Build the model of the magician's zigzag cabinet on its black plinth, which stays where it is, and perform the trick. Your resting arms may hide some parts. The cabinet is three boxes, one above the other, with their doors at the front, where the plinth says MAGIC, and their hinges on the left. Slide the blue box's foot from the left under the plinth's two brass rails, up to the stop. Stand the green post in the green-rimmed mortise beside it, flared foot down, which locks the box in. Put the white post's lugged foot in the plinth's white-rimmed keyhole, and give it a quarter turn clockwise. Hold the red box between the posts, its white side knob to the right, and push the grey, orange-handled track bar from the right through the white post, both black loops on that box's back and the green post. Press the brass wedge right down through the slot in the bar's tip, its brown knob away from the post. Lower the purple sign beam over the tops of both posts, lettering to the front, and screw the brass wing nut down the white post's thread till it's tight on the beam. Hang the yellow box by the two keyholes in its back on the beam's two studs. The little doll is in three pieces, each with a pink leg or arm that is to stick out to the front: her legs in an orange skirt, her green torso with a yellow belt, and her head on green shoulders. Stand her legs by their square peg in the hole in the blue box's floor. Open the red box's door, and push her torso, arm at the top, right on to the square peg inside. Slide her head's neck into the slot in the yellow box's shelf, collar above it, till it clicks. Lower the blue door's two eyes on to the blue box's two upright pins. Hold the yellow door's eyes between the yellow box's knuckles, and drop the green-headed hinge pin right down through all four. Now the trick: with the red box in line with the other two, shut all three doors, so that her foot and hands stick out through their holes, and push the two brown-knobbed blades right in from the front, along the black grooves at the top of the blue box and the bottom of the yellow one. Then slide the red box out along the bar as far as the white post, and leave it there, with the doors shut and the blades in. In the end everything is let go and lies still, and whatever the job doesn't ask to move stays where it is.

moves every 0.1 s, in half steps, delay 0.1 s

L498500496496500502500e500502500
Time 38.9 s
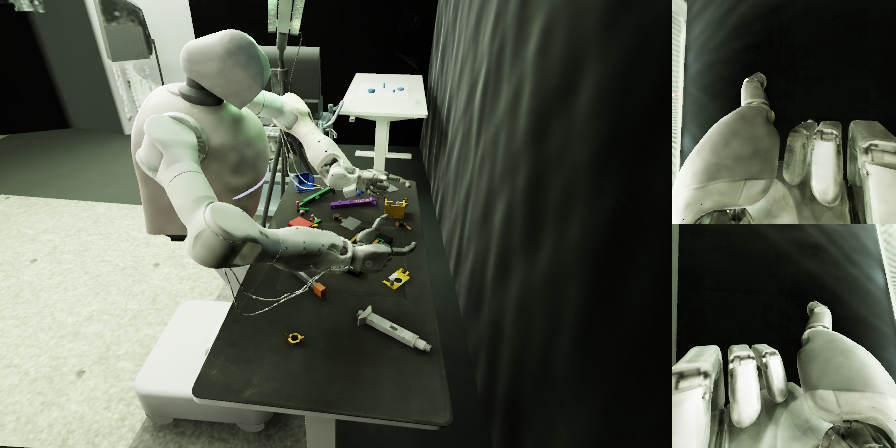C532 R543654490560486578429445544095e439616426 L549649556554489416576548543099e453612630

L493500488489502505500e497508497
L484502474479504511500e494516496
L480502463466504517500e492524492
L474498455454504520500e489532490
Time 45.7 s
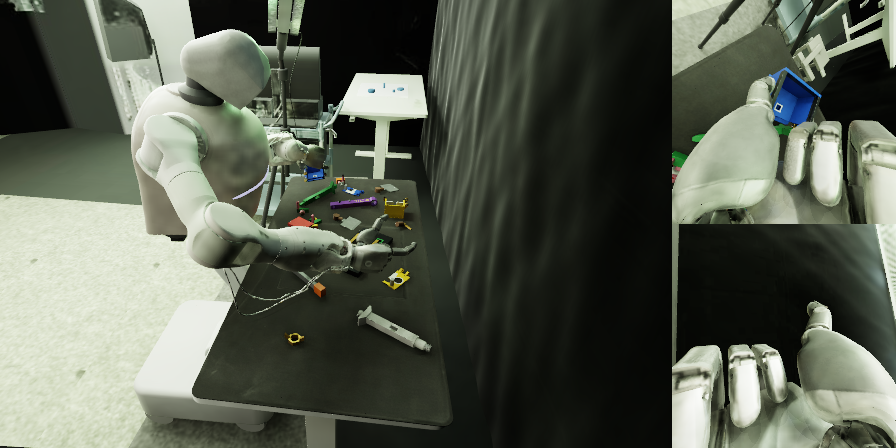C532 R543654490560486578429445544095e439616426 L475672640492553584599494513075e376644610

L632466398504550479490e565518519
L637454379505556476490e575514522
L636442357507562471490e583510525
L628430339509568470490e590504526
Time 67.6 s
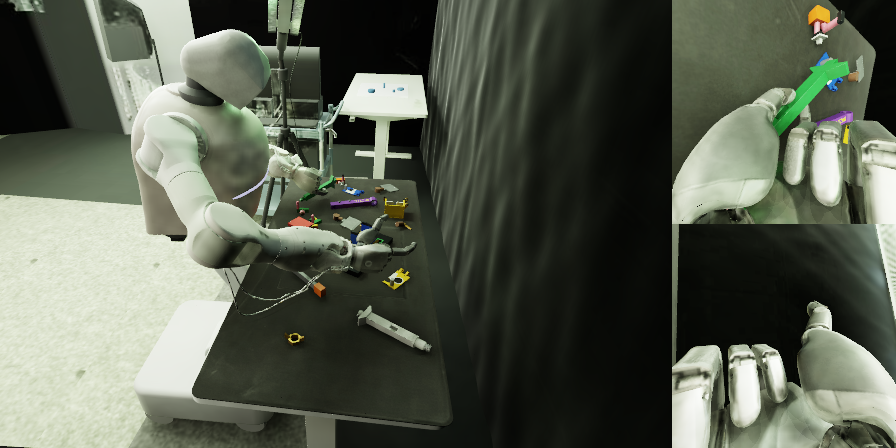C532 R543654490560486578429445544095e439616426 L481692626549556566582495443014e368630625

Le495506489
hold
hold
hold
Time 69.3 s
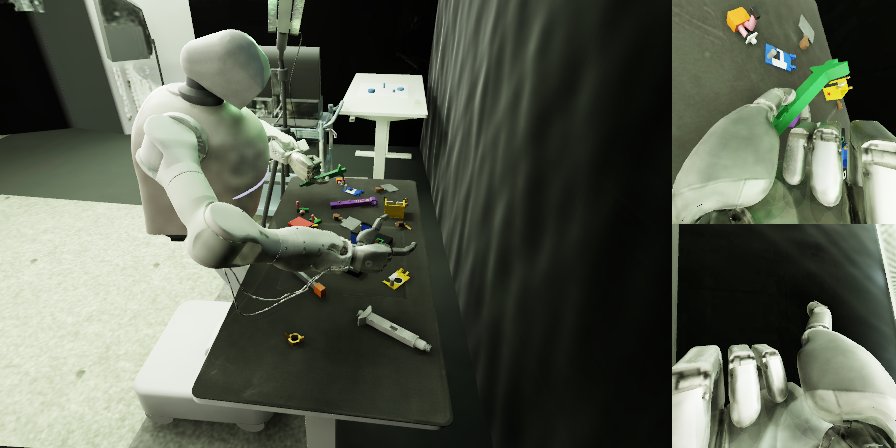C532 R543654490560486578429445544095e439616426 L488678625586541531535497406014e373610644

hold
L499504498499504498490e503500503
L499518494500516500490e516498511
L495536489499532503490e532494519
L485548491496540506490e544490526
L472556501495542513490e550484529
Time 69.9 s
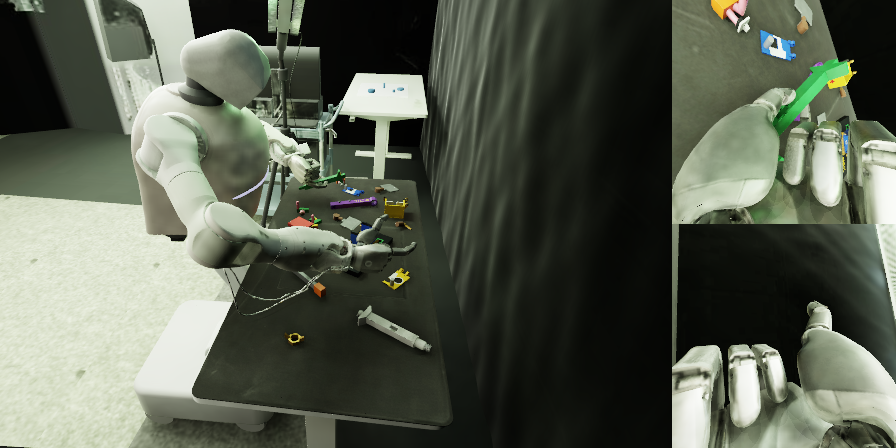C532 R543654490560486578429445544095e439616426 L486684623589542515519496402014e377609646

L462554512495540519490e551482526
L458544525496534521490e546480521
L465530530497524519490e538484516
L479518522499514513490e524490509
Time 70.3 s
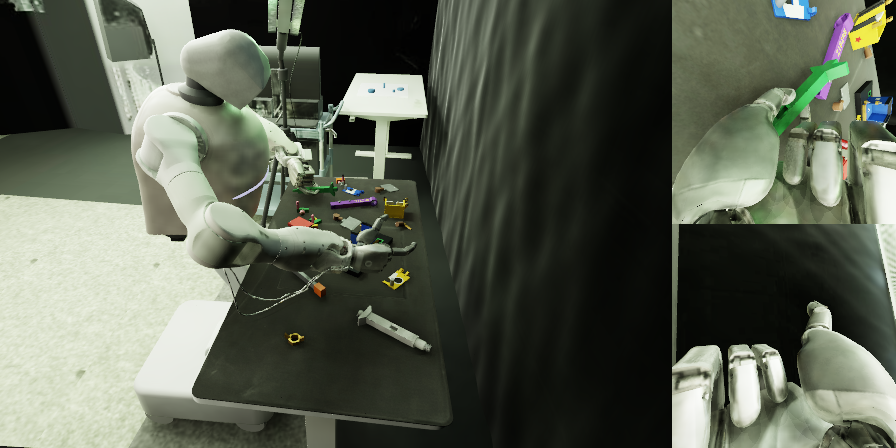C532 R543654490560486578429445544095e439616426 L478695626583554489492492401014e387606651

L492506508500506504490e511496504
hold
hold
hold
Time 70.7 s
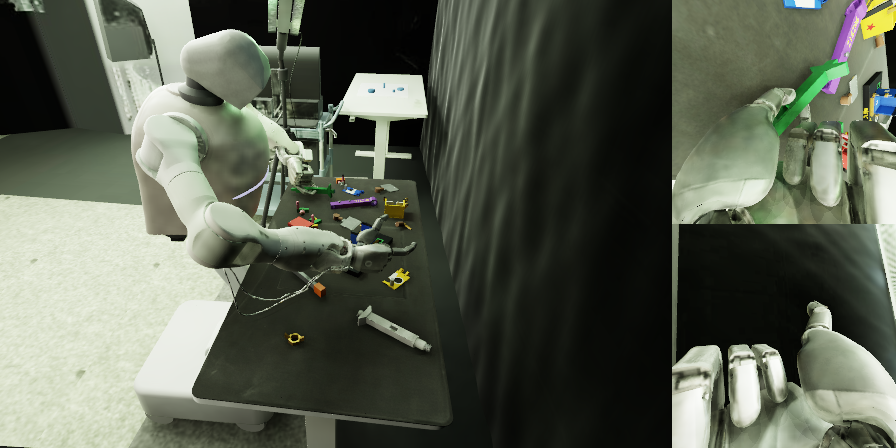C532 R543654490560486578429445544095e439616426 L476696628581557485488491401014e389605652

hold
L500510500498498501490
L500520500
L502516499
L502506499e513494505
Le512488508
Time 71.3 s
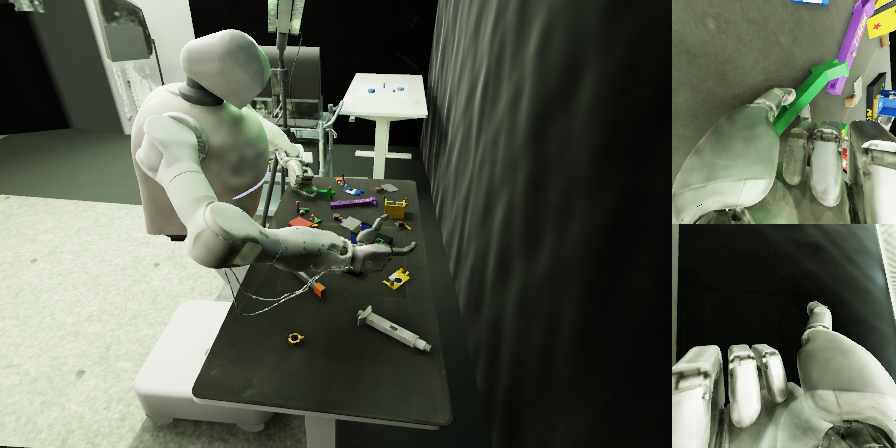C532 R543654490560486578429445544095e439616426 L476699628581558486489491401014e390607652

L501500502501500502514
L500500500500500500507
L500500500500500500505
L500500500
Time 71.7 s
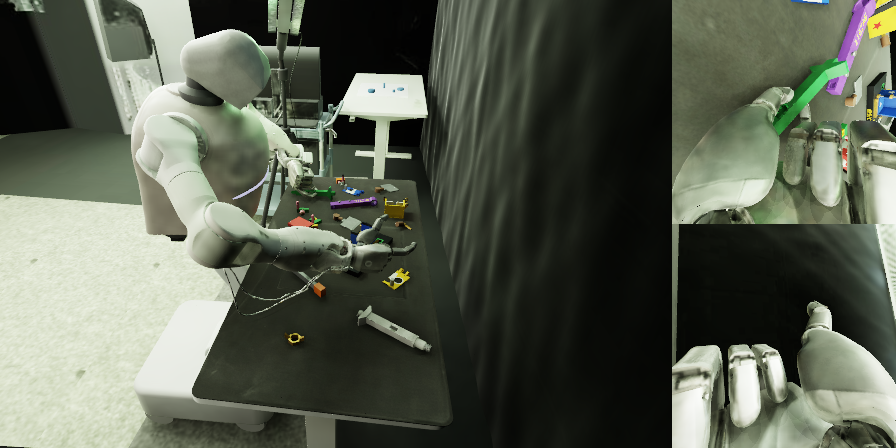C532 R543654490560486578429445544095e439616426 L476699628580558486489491401018e391606652

hold
hold
L498496501500500500514
L499492503500500500514
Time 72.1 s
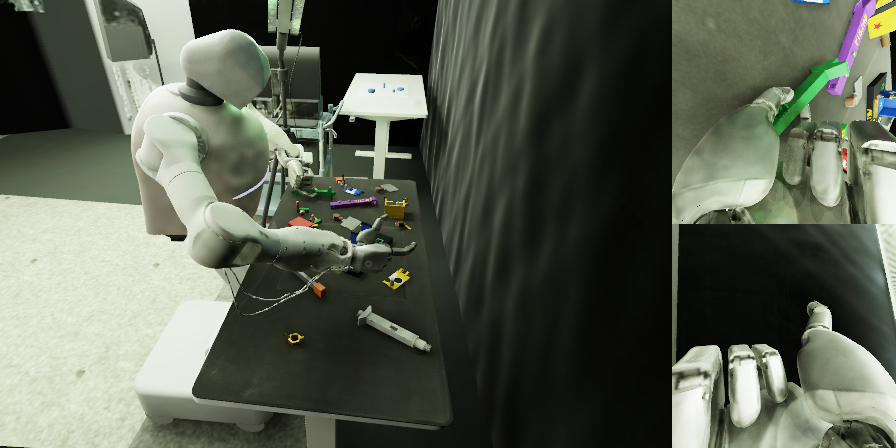C532 R543654490560486578429445544095e439616426 L476699628580558486489491401021e391605653

L481468506500500500507
L462442508
L471468504e493448510
L489498500
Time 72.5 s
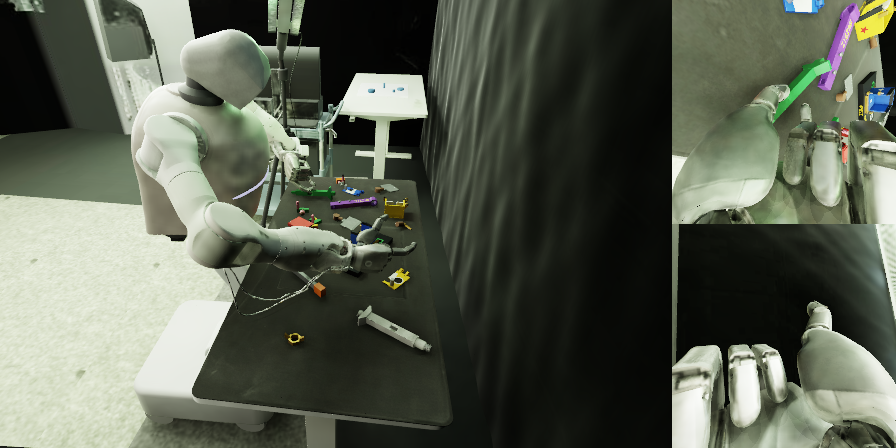C532 R543654490560486578429445544095e439616426 L472691630580558486489491401030e389597655

hold
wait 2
L499500498e500500500
L499500494505504496500e497502499
L500500489511510491500e493504499
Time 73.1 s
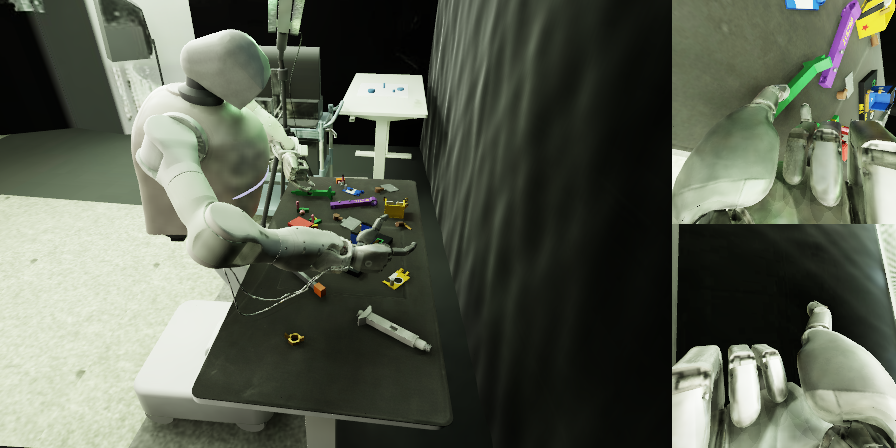C532 R543654490560486578429445544095e439616426 L471691629581557485488491401031e389595655

L500500485514514487500e489508496
L503500481517518484500e487510495
L506496478522520480500e487510495
L506492473524524474500e484510494
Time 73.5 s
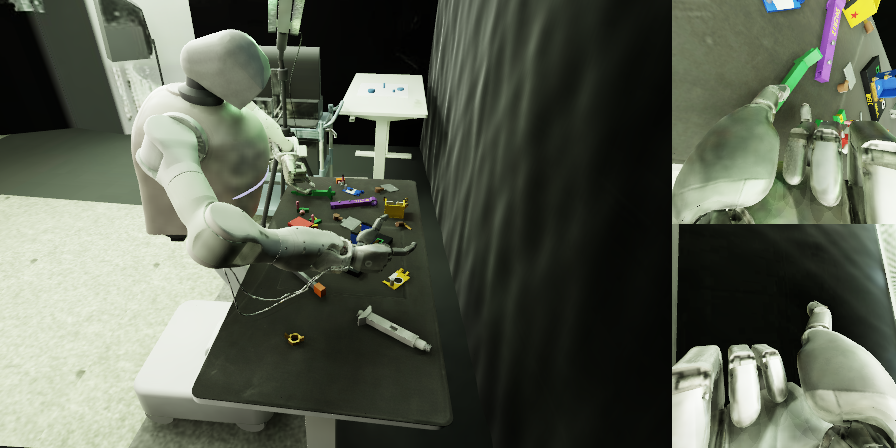C532 R543654490560486578429445544095e439616426 L472691626585550482476505403031e387597654

L507490471526526469500e481514491
L512484467527526466500e480516489
L515478465528528464500e480516489
L519472463527528462500e480516489
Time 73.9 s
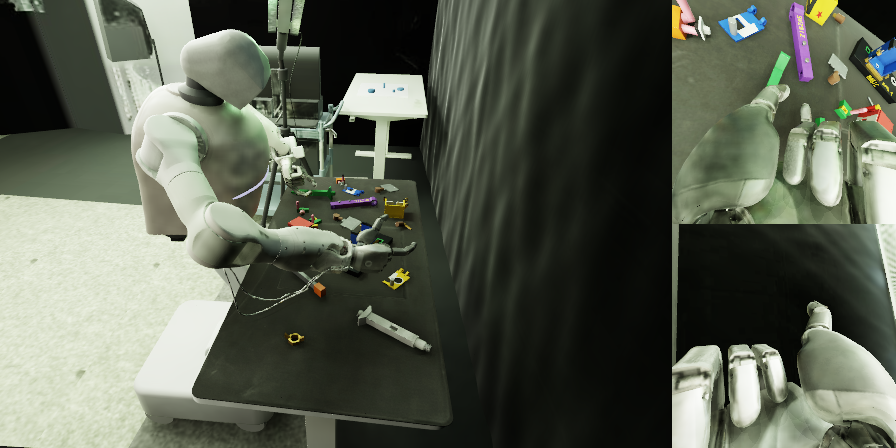C532 R543654490560486578429445544095e439616426 L475687619590534473462532413031e383599652

L518466462528528459500e480516489
L517462460527528458500e479516487
L517460458525526458500e482516488
L515458460524524459500e484516488
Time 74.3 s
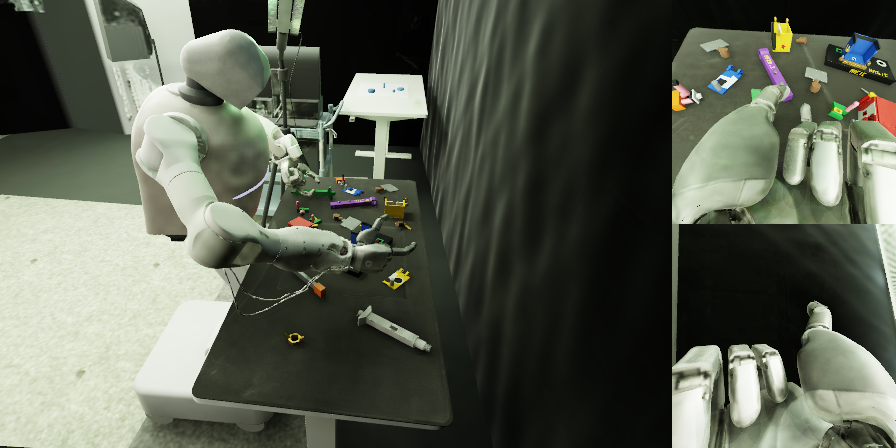C532 R543654490560486578429445544095e439616426 L479679610590512458459561432031e379603650

L512458462522524460500e484516488
L508460464521522463500e486514489
L507464466519520468500e487512490
L504468470516518471500e490510491
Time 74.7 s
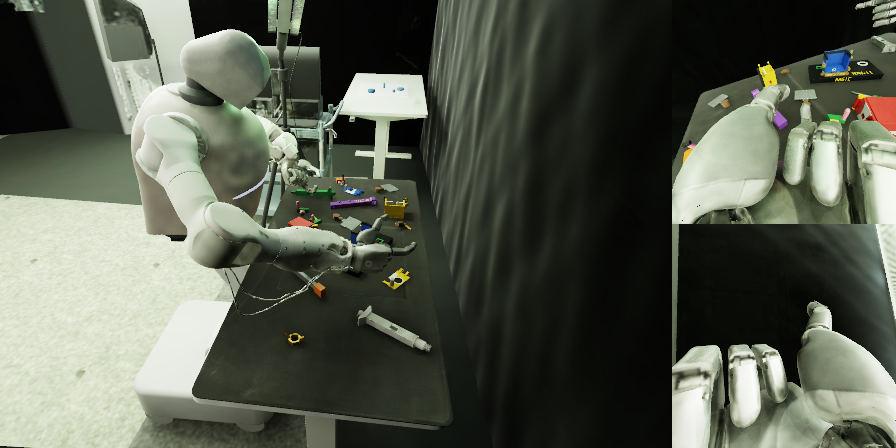C532 R543654490560486578429445544095e439616426 L482669602582495443470582451031e376606647

L502472475514514477500e490508493
L502482484510508483500e493506494
L500490491504504489500e497504497
L500496496e499502498
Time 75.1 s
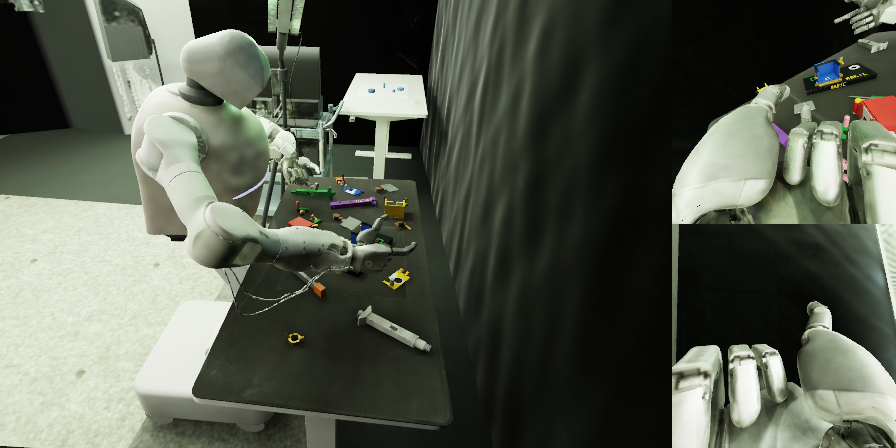C532 R543654490560486578429445544095e439616426 L483664597575488435479589460031e374608646

hold
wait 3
L499502503e500498500
L498504505506502499500e500498500
L497510508512502497500e497500499
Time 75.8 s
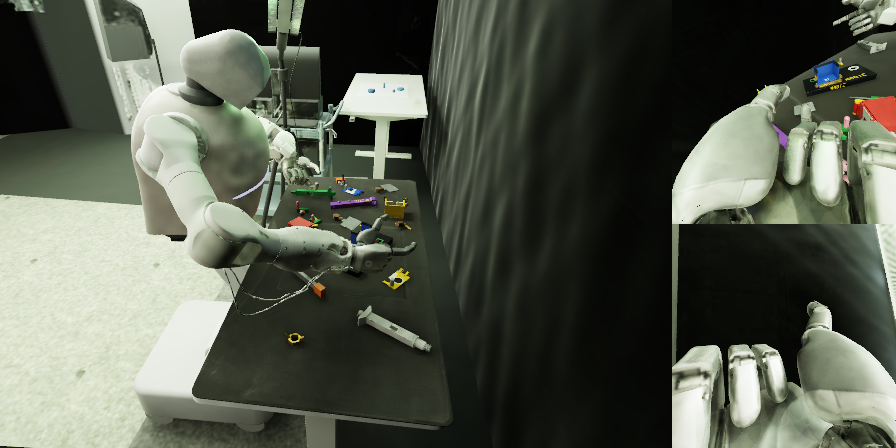C532 R543654490560486578429445544095e439616426 L483664597574488434480590461031e374608645

L496514511515502495500e497500497
L494518516520504496500e495500498
L494522520524506494500e494500496
L493524523527506492500e491500495
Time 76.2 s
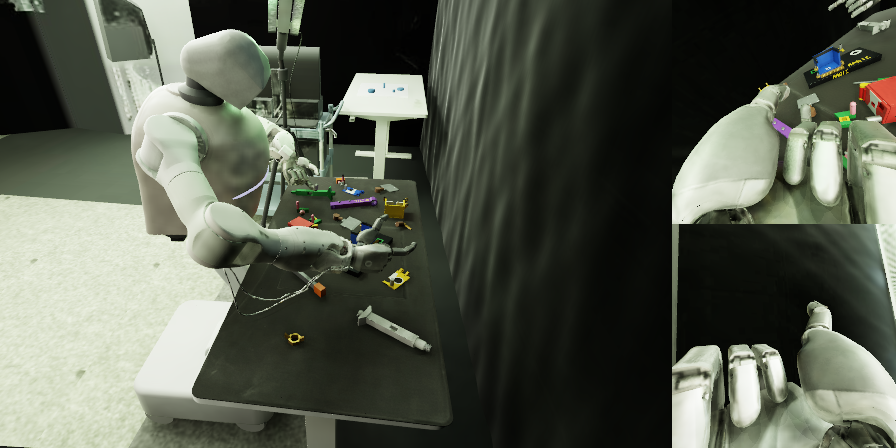C532 R543654490560486578429445544095e439616426 L482667599572495431482595475031e373608645

L490526528531506491500e489498496
L490528533535506491500e489498494
L489526535537508490500e489498494
L488526538540510491500e489498494
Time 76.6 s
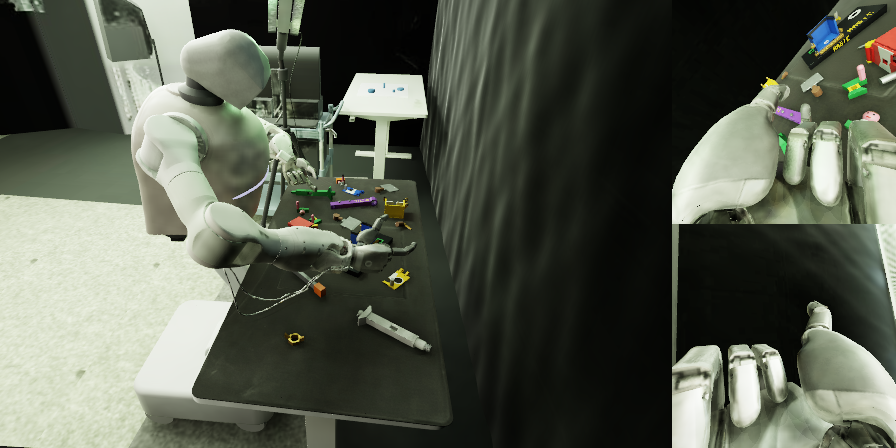C532 R543654490560486578429445544095e439616426 L480672606568508427489599501031e371607644

L488528542542510491500e488498492
L488526547544510490500e486498493
L487524549545512489500e486496493
L487520549546514491500e486496493
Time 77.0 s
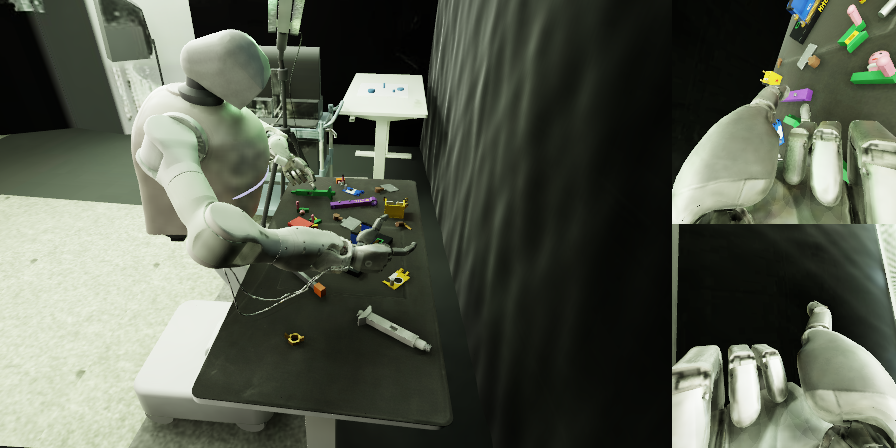C532 R543654490560486578429445544095e439616426 L477678615563527428498594534031e368607642

L487518549546514491500e485496491
L487516549546514491500e485496491
L487512549547516493500e485496491
L487508549547518493500e485496491
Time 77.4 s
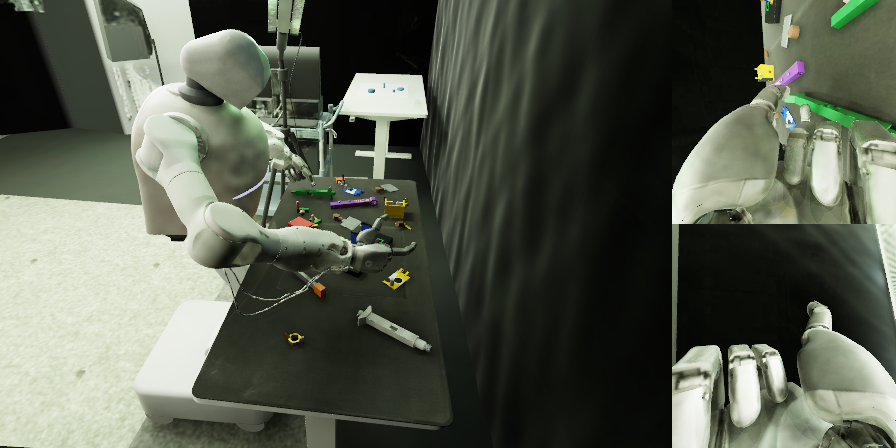C532 R543654490560486578429445544095e439616426 L474682625558548434510576565031e365606641

L486508548545518493500e485494491
L485506546543518494500e486494493
L484502544543518494500e485494491
L485500540542518497500e487494490
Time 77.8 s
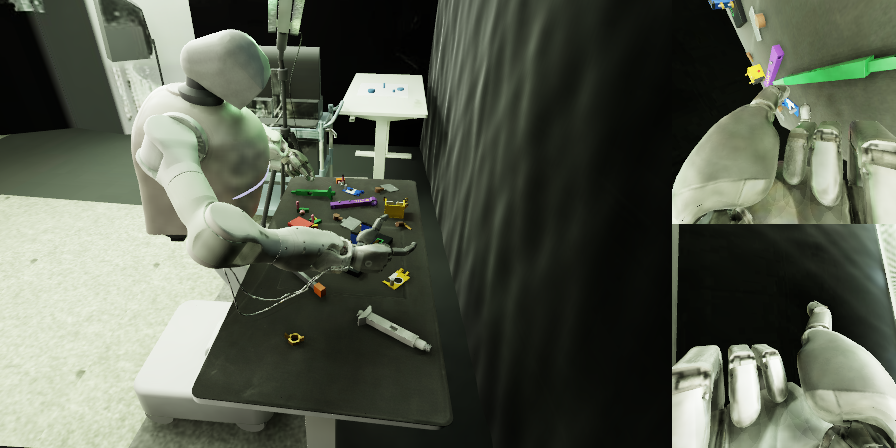C532 R543654490560486578429445544095e439616426 L471683634552567447525548584031e362605639

L486500537539518498500e488494492
L486500532536518497500e490494493
L487500530532516499500e490496493
L488498527530514500500e490496493
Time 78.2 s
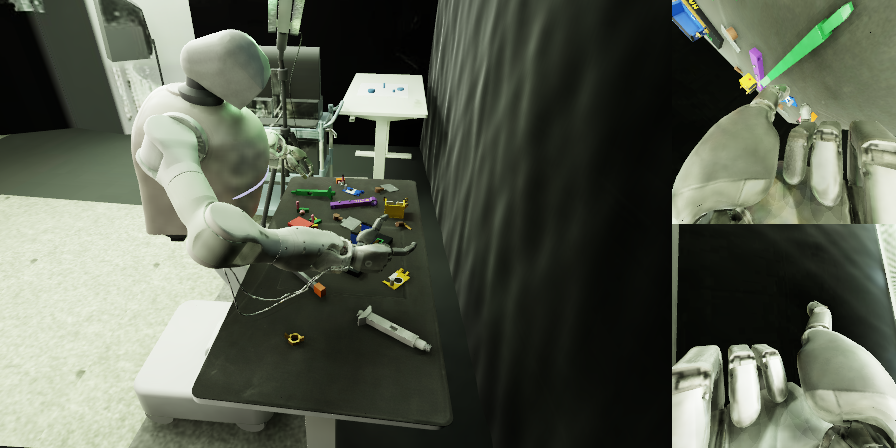C532 R543654490560486578429445544095e439616426 L467684642547579462538521590031e359604637

L488498523527514501500e491496495
L491498519522514501500e493496494
L491498515520512500500e494496496
L492498512515508500500e494496496
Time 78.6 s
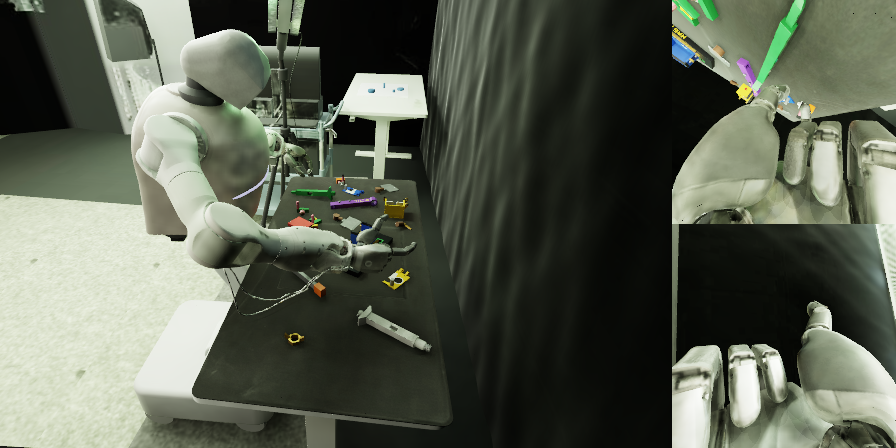C532 R543654490560486578429445544095e439616426 L465684646543586473547504588031e358603636

L495498509511504500500e497498497
L496500506507502501500e497500499
Le500500500
hold
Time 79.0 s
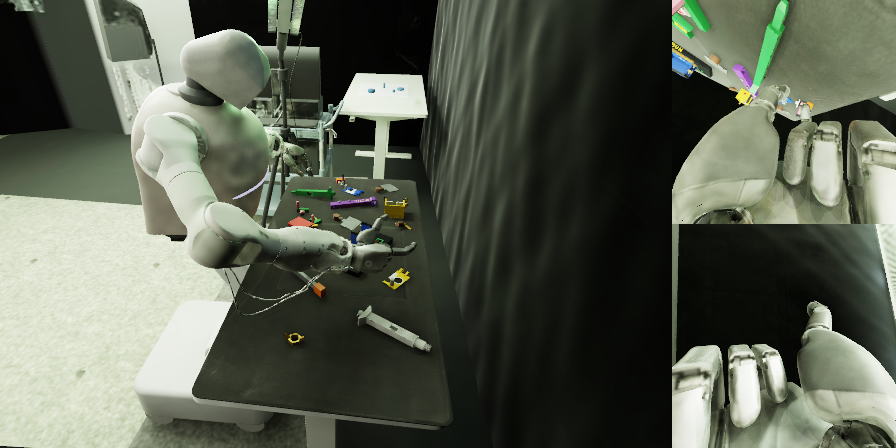C532 R543654490560486578429445544095e439616426 L464684648542588478550498587031e357603635

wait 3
L497506493e494508492
L491518469e482532469
L488530442e473556442
L496534425e475566428
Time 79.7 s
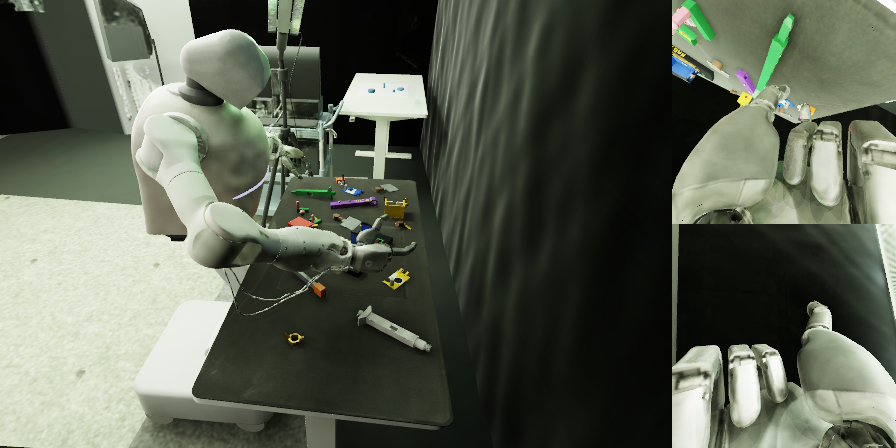C532 R543654490560486578429445544095e439616426 L463686643542588478550497586031e355607631

L506526428e485562430
L508514448e492542451
L505506481e498516481
L503502497
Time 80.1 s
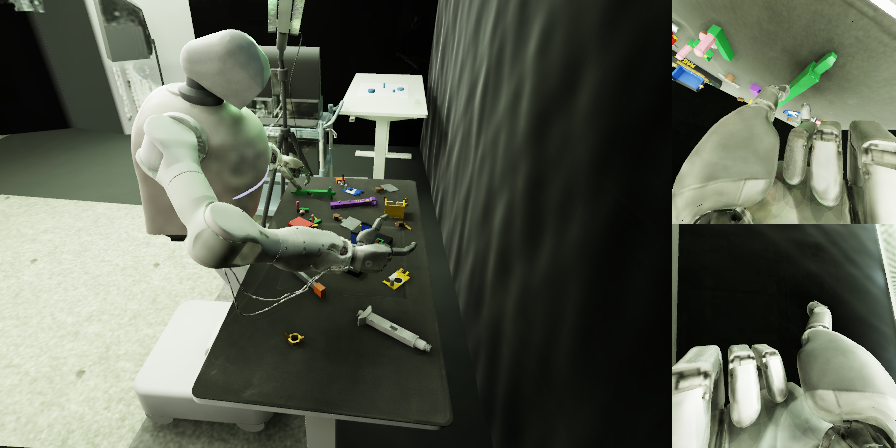C532 R543654490560486578429445544095e439616426 L463691631542588478550497586031e352618619

L500500500
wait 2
L503512497
L507522495
L507518497501502497500
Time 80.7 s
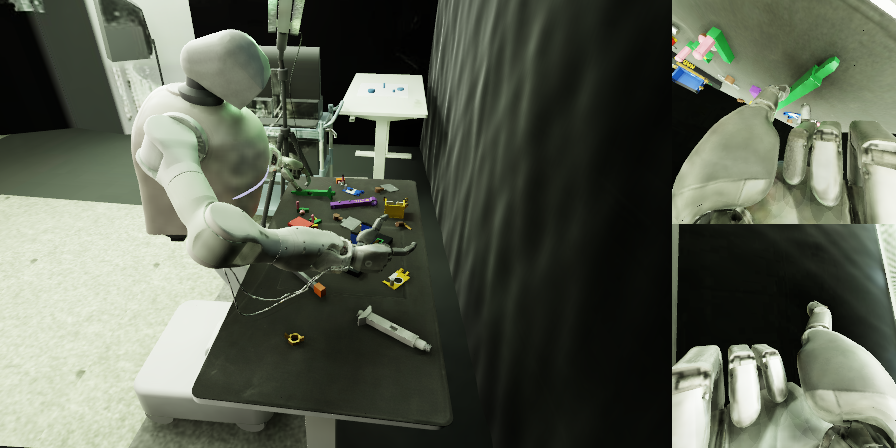C532 R543654490560486578429445544095e439616426 L464693630542588478550498586031e352619619

L507518497
L507518497
L507516497e507520486
L504512498e504516485
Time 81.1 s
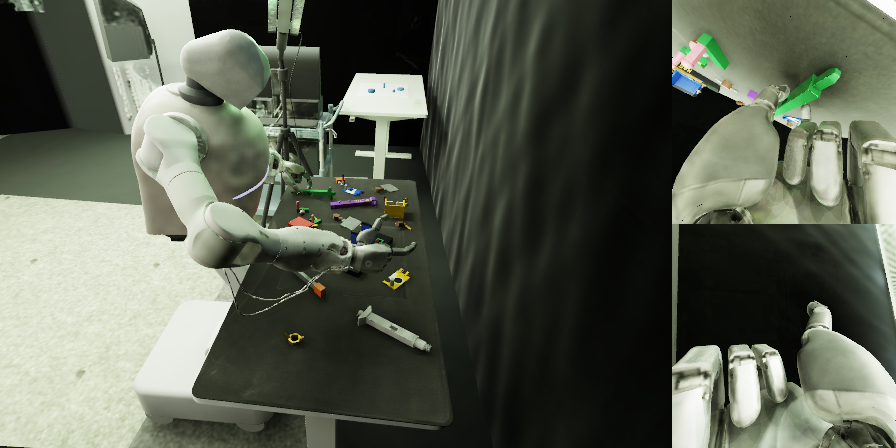C532 R543654490560486578429445544095e439616426 L465697629542588478551497586031e354622618

L502506499
hold
L504502498500500500492
L507504497500500500492
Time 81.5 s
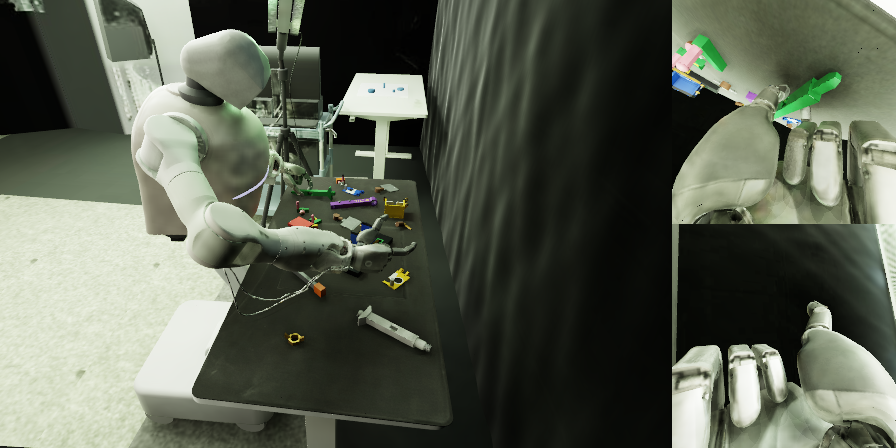C532 R543654490560486578429445544095e439616426 L466698629543588478551497586030e355624617

L505502498500500500472
L502500499500500500476
L500500500500500500487
L500500500500500500487
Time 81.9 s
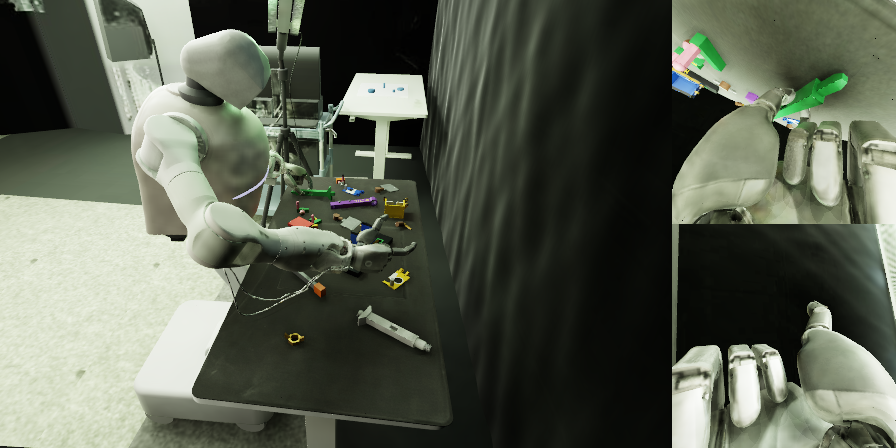C532 R543654490560486578429445544095e439616426 L466699629543588478551497586015e355624617

L500500500500500500487
L500470500
L500440500
L498462501
L498492501e496500491
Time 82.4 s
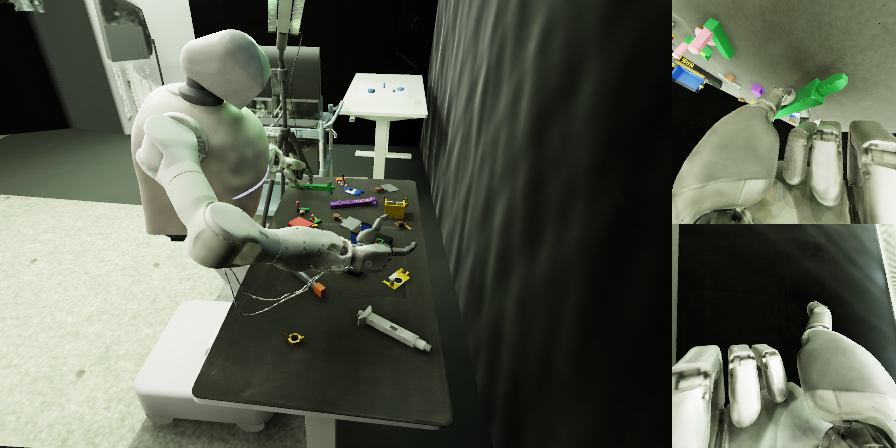C532 R543654490560486578429445544095e439616426 L466692629543588478551497586015e353622617

Le499506492
hold
hold
hold
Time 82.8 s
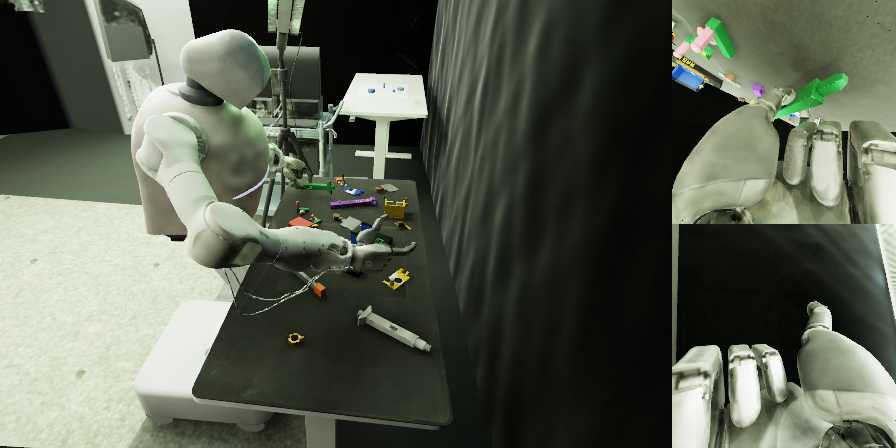C532 R543654490560486578429445544095e439616426 L466691629542588478551497586015e353622616

L504498498e500502500
L507498495495498498490e503504501
L512498488489498496490e506506504
L521496482487498495490e510508507
L525494478482496493490e512510508
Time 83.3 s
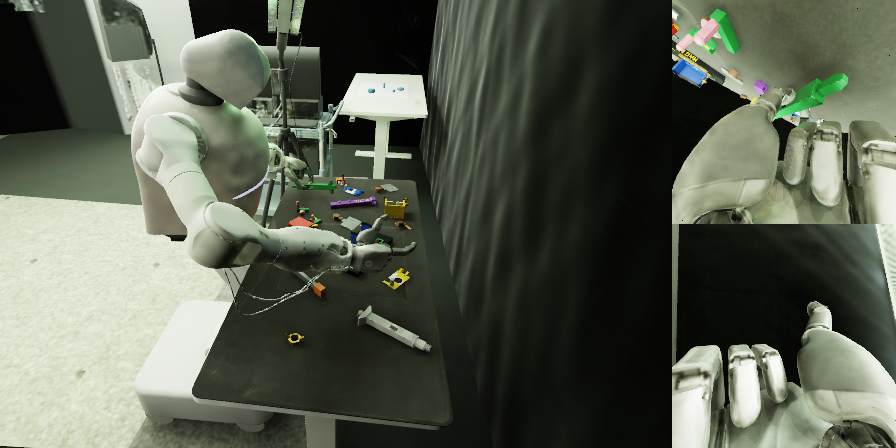C532 R543654490560486578429445544095e439616426 L468690627545586474550501587015e354623617

L531492476478496490490e515512509
L537488471474496490490e518514512
L542484466469494489490e523516512
L544482466468494488490e523516514
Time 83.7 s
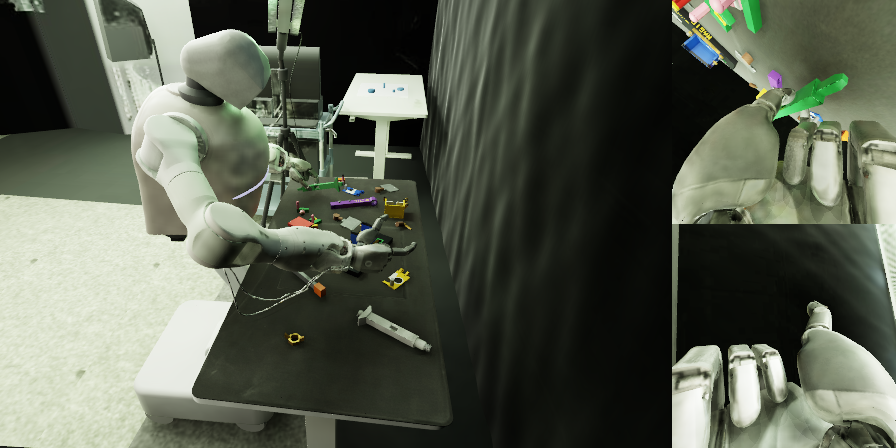C532 R543654490560486578429445544095e439616426 L476688621551576460547514587015e358625619

L547480467467494488490e526516515
L548476466462494488490e529516516
L550470465460494489490e531516515
L553468466460492489490e533516516
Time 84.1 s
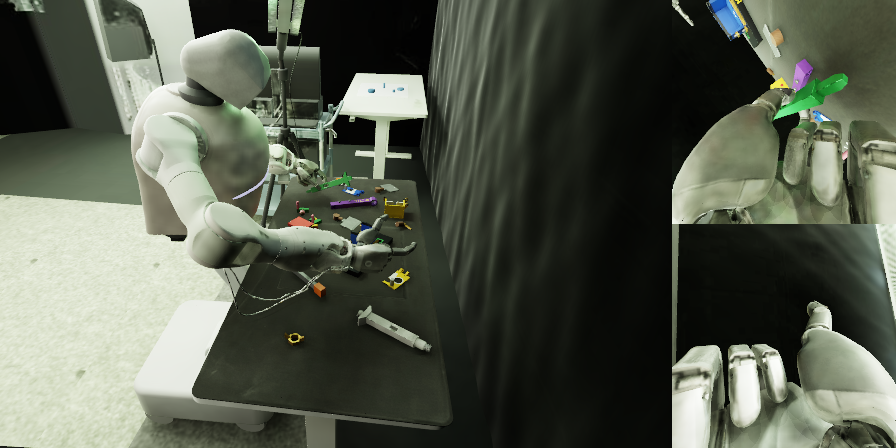C532 R543654490560486578429445544095e439616426 L486682613560558444545533583015e364629622

L552466469458492490490e536516517
L550464469457492491490e536514517
L552462473457492492490e538512516
L551462476456492493490e540512517
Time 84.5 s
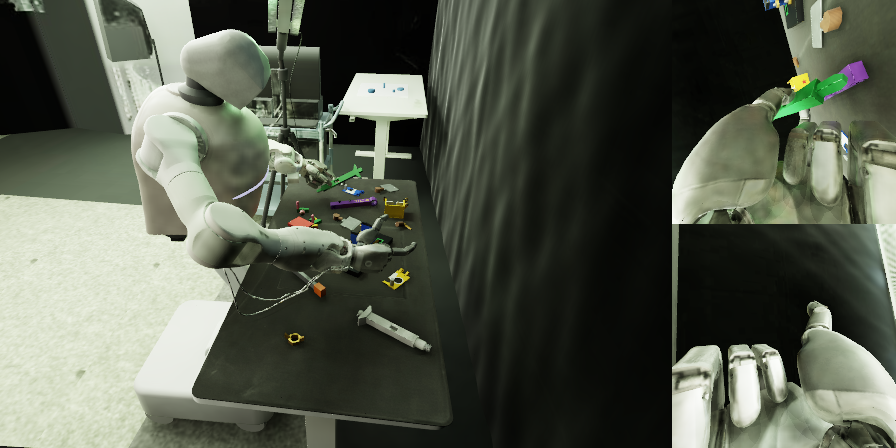C532 R543654490560486578429445544095e439616426 L497674607567533433543556571015e371632626

L549462478456492495490e540510517
L547462482457492497490e540508517
L546462484458492499490e540506515
L545464487459492501490e540504515
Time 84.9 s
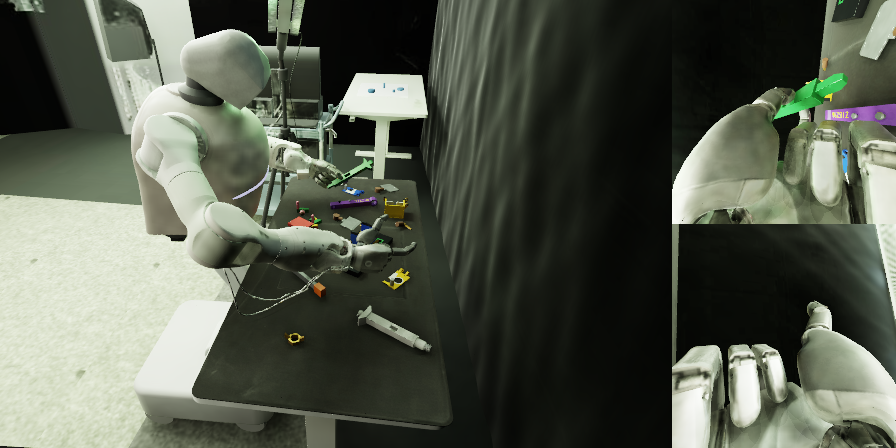C532 R543654490560486578429445544095e439616426 L508665603572507431542575551015e380634630

L544466490459492501490e540502515
L541466493461494502490e537502514
L537468495462494503490e537500514
L535472496465494504490e534498513
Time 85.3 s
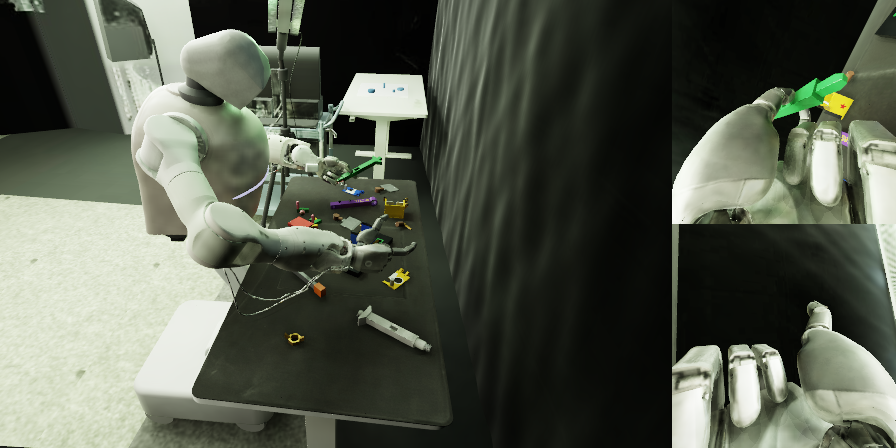C532 R543654490560486578429445544095e439616426 L517658601576487436538588527015e388634633

L534476498467494505490e534498513
L532476499468494507490e532496512
L530478498470494507490e529496511
L526482500474496505490e526494510
